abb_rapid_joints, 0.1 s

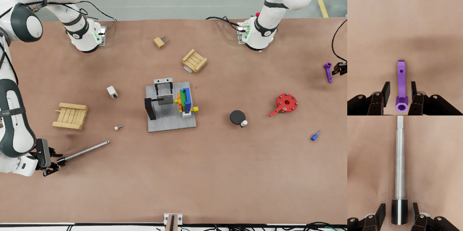R joints -6 58 -1 -67 19 115 -129, 724 -542 19, -12 29 -95, 92 40 1, 48. L joints -69 -23 121 -138 44 136 22, 269 899 64, -17 1 -99, -7 -100 0, 38. Camera 827 30 932, -34 -2 -94, 0 100 -2
T_ROB_R: MoveAbsJ [-5.6,58.1,-1.4,-66.9,18.8,115.1,-129.0], vmax, fine, tool0;
T_ROB_R: g_MoveTo 48.0;
T_ROB_L: MoveAbsJ [-69.2,-23.3,121.4,-137.6,44.0,135.8,22.4], vmax, fine, tool0;
T_ROB_L: g_MoveTo 38.4;

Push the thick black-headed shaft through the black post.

T_ROB_R: MoveAbsJ [-5.7,58.1,-1.2,-66.9,18.8,115.2,-129.1], vmax, fine, tool0;
T_ROB_R: g_MoveTo 43.8;
T_ROB_L: g_MoveTo 38.3;
